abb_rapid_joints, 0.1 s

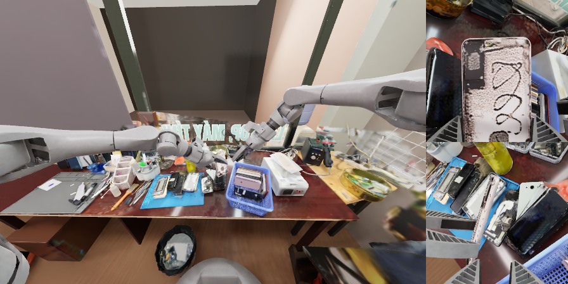R joints 59 -43 -118 -75 103 -60 35, 559 -89 252, 0 58 -81, 57 -67 -48, 30. L joints -39 64 104 -119 -144 16 26, 554 -2 213, 40 -60 -69, -11 -78 62, 72. Base. Camera 45 25 667, 86 2 -51, 2 -100 -1
T_ROB_R: MoveAbsJ [58.9,-42.8,-117.6,-74.6,102.8,-60.3,35.1], vmax, fine, tool0;
T_ROB_R: g_MoveTo 29.6;
T_ROB_L: MoveAbsJ [-38.5,63.7,104.4,-118.8,-143.5,15.6,26.2], vmax, fine, tool0;
T_ROB_L: g_MoveTo 71.8;
Set_base [0.0,0.0,0.0];

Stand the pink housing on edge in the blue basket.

T_ROB_R: MoveAbsJ [56.5,-45.9,-116.1,-73.7,112.3,-59.2,29.9], vmax, fine, tool0;
T_ROB_R: g_MoveTo 30.4;
T_ROB_L: MoveAbsJ [-36.5,63.9,104.3,-121.1,-142.7,11.0,24.8], vmax, fine, tool0;
T_ROB_L: g_MoveTo 60.7;
